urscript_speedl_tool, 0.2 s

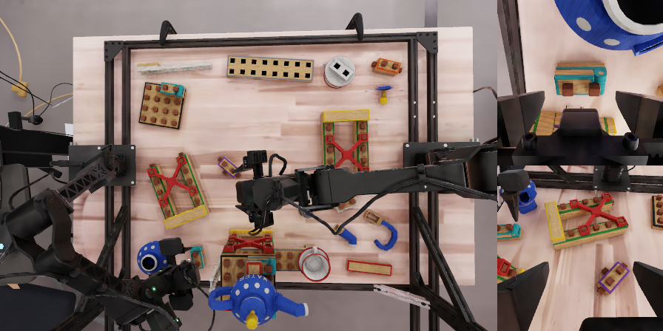R -62 684 -58, -76 65 -8, -10 1 99, 79. L -209 789 -280, 33 94 7, -19 0 98, 79. Camera 850, -5 100 0, 100 5 0

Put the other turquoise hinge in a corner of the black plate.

speedl(in_tool([0.000, 0.000, 0.000, 0.00, 0.00, 0.00]), a=5) # right
rq_move(1) # right
speedl(in_tool([0.018, 0.000, 0.115, 0.00, -0.01, 0.00]), a=5) # left
rq_move(1) # left
